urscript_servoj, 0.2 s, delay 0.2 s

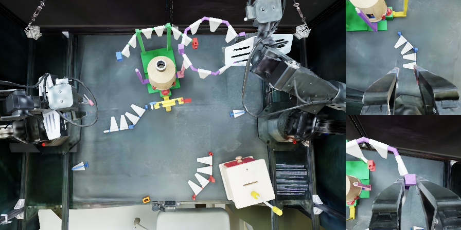R joints -18 -16 7 -41 80 62, 231 -194 347, 70 6 -71, 16 -98 7, 14. L joints 12 -42 28 -1 72 0, 53 235 299, 9 -52 -85, -98 -19 2, 21. Camera -20 6 857, 9 -2 -100, -1 -100 2
servoj([-0.3213, -0.2711, 0.1167, -0.7137, 1.4047, 1.0832]) # right
rq_move(198) # right
servoj([0.2169, -0.7322, 0.4850, -0.0091, 1.2624, 0.0025]) # left
rq_move(167) # left

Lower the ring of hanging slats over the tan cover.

servoj([-0.3015, -0.1986, 0.0556, -0.7185, 1.3843, 1.1269]) # right
rq_move(255) # right
rq_move(165) # left
